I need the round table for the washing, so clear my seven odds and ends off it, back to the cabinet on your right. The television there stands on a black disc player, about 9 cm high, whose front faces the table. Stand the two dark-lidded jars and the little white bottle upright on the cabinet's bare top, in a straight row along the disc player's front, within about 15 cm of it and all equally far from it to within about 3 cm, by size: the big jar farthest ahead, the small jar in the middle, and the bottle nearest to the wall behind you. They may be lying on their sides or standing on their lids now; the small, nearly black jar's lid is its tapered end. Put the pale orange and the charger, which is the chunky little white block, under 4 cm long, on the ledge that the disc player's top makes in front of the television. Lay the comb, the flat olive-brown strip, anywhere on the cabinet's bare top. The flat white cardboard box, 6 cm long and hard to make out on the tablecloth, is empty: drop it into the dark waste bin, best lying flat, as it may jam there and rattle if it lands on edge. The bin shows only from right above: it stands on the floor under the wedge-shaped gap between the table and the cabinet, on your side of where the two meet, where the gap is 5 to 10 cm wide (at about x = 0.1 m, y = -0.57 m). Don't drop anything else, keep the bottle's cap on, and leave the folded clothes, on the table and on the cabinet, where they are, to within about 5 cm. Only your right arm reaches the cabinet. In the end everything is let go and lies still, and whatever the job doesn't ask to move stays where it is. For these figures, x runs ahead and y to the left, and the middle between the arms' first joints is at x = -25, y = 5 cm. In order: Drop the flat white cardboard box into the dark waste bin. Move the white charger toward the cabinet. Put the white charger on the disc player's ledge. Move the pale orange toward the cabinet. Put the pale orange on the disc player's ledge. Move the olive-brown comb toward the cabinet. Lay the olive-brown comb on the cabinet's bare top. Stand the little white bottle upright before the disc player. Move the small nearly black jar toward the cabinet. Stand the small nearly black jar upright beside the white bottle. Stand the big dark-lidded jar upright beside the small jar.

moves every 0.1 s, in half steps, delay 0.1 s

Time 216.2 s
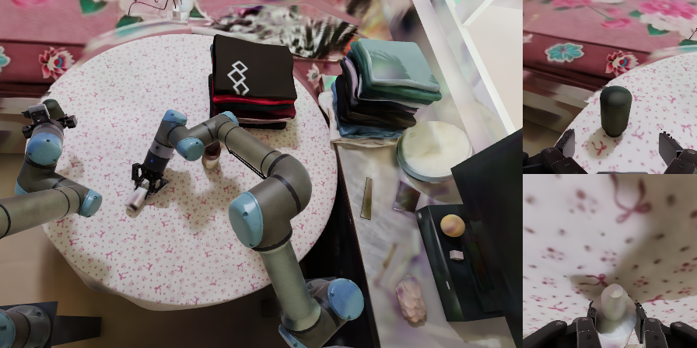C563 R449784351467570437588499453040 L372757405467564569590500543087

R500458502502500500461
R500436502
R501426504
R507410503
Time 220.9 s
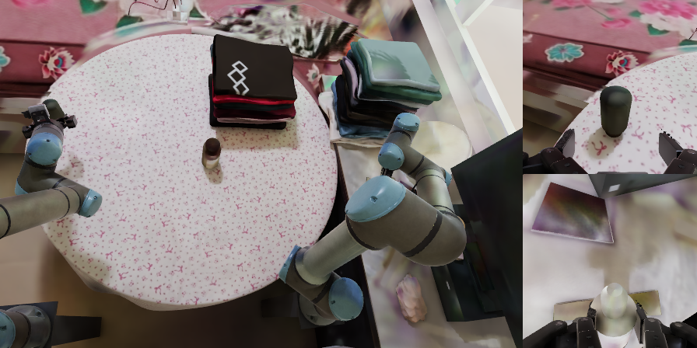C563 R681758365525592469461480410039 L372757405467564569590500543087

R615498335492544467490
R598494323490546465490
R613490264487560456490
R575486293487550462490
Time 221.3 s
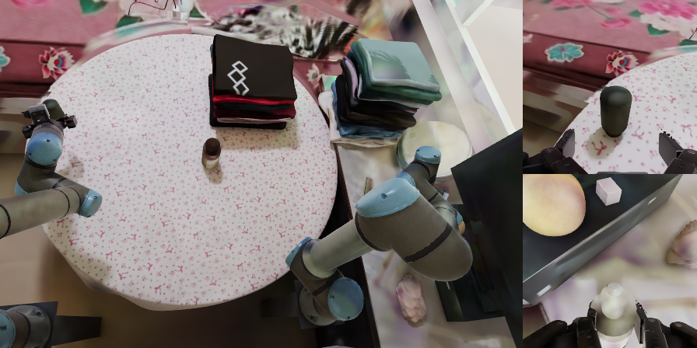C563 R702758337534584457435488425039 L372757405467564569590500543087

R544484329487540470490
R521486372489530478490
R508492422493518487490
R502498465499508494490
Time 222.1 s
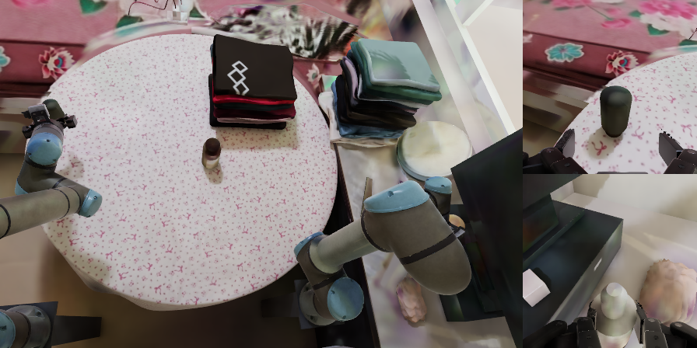C563 R713754300536571440414500449039 L372757405467564569590500543087

R498502499
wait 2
R500512500
R500522500
R500528500
R498528500
R498528500
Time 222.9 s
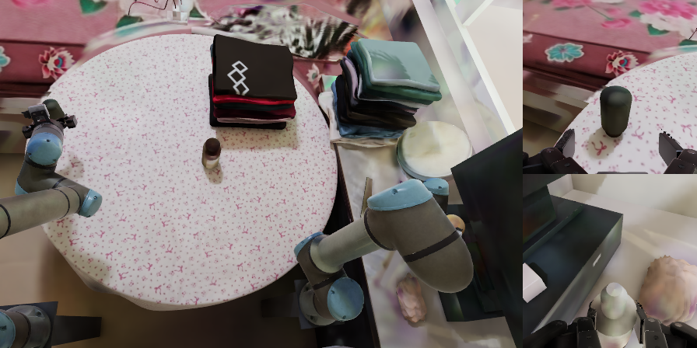C563 R713757300536571440414500449039 L372757405467564569590500543087

R500530500
R500528500
R500528500
R498524500
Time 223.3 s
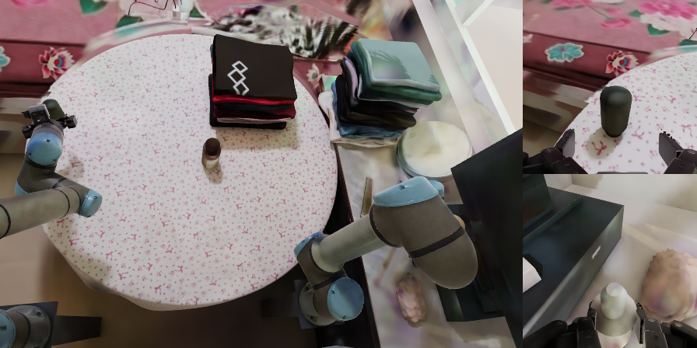C563 R713762300536571440414500449039 L372757405467564569590500543087

R500522500
R500516500
R500512500
R500506500498500500533
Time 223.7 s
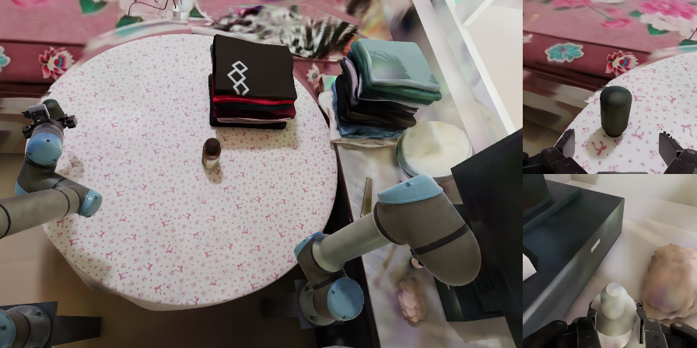C563 R713766300536571440414500449039 L372757405467564569590500543087

R500504500498500500533
R500502500498500500533
R500500502500500500527
R500476502500500500515
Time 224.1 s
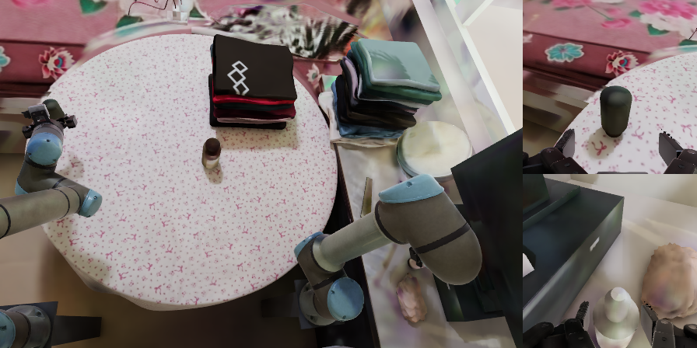C563 R713767300536570439414499449063 L372757405467564569590500543087

R500452502
R502420501
R502410501
R499392504500500500515
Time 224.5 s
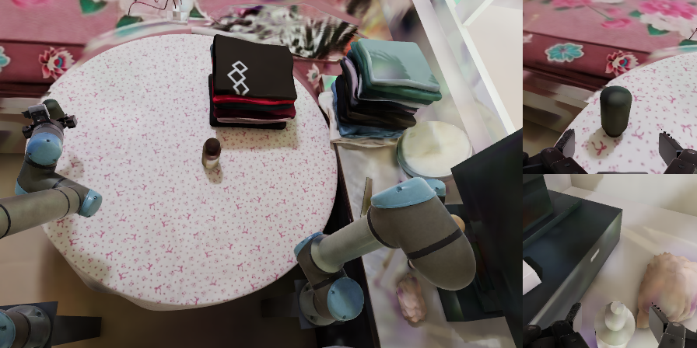C563 R713758300536571439414499449072 L372757405467564569590500543087

R495384505500500500515
R482376512501500498515
R471376517
R456386525
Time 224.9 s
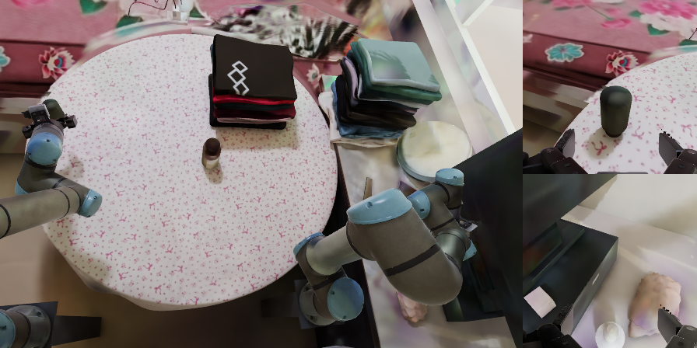C563 R711737301536571439414499449087 L372757405467564569590500543087

R451396528
R449414528
R451422528
R469454518
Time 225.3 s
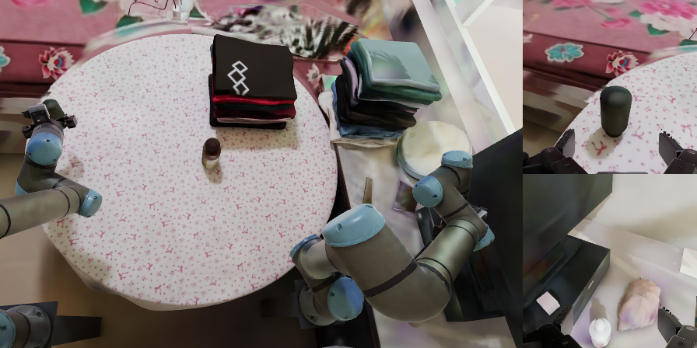C563 R702720305536571439414500449087 L372757405467564569590500543087

R488480509
hold
hold
hold
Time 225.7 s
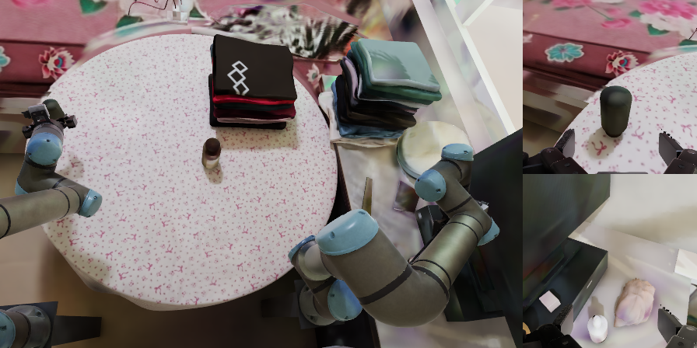C563 R700715307536570439414500449087 L372757405467564569590500543087

hold
L497502507
L497504513
L496508517
L496508517
L494512518498498500490
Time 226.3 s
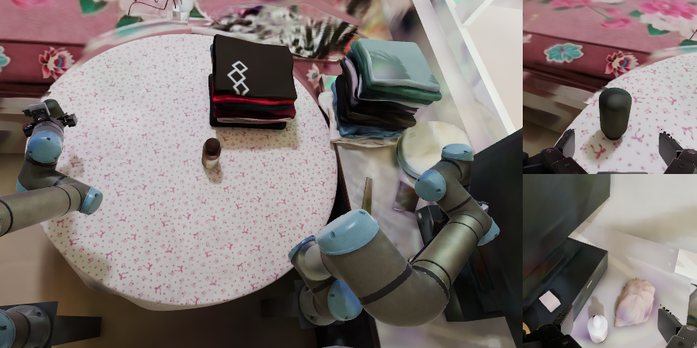C563 R700716307536571439414500449087 L372758407467564569590500543087

L491516521498498500490
L491520521498500500490
L489522521
L491520521
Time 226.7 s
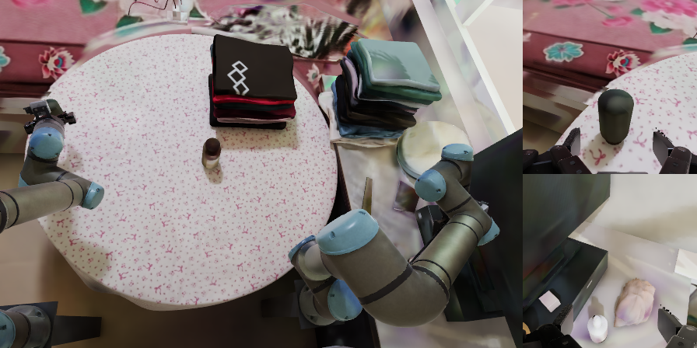C563 R700716307536571439414500449087 L370761411466565568590501544077

L489520521
L489520521
L491520521
L491520521
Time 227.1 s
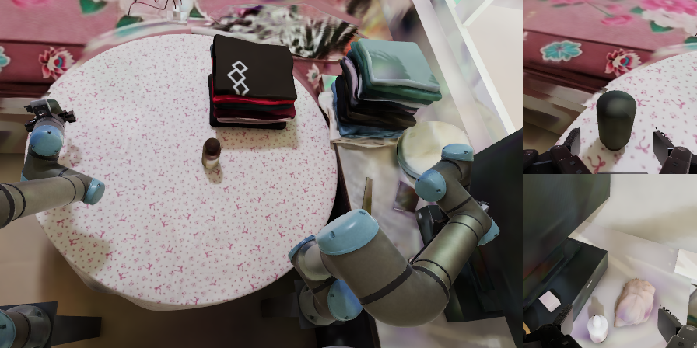C563 R700716307536571439414500449087 L368764414466565569590501544077

L491520521
L489520521
L489520521
L489520521
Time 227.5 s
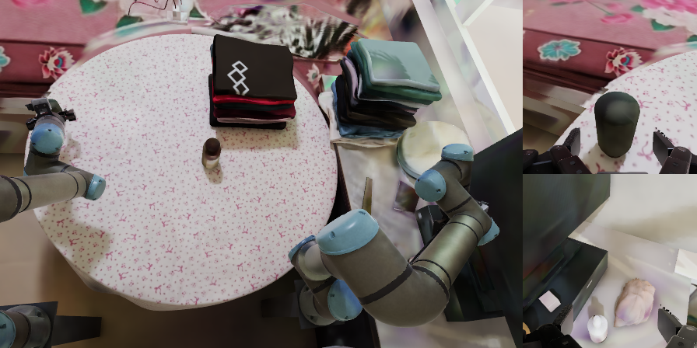C563 R700716307536571439414500449087 L367768418466565569590501544077

L491522523
L491522523
L491520521
L490518517
